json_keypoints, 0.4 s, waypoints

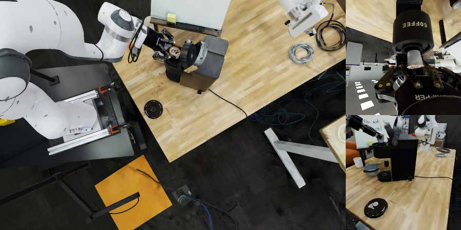R 582 115 320, 70 -49 -52, 58 81 1, 51. Camera 457 -221 1126, 2 7 -100, 95 -32 0
{"arm": {"points": [498.0, 173.8, 382.7, 561.1, 86.0, 319.7, 602.2, 143.8, 320.3]}}

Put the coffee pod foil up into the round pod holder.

{"arm": {"points": [494.7, 171.7, 381.7, 568.8, 99.6, 318.9, 587.0, 125.0, 319.0]}}
